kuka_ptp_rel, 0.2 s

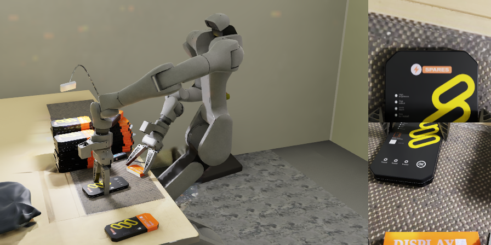R joints -113 -29 -28 -144 31 -57 -31, 103 -22 27, 64 29 -71, 41 -91 0, 114. L joints -1 27 115 -78 -166 19 57, 279 82 20, 7 -2 -100, 24 -97 4, 94. Base. Camera 505 1706 887, -32 -88 -34, -94 34 0

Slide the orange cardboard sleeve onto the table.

R: PTP_REL {A1 0.12, A2 0.46, A3 1.18, A4 -2.70, A5 1.42, A6 -3.12, A7 -0.50}
R: GRIP(73.6)
L: PTP_REL {A1 -0.50, A2 7.81, A3 0.03, A4 -5.19, A5 4.11, A6 3.10, A7 -8.60}
L: GRIP(88.4)
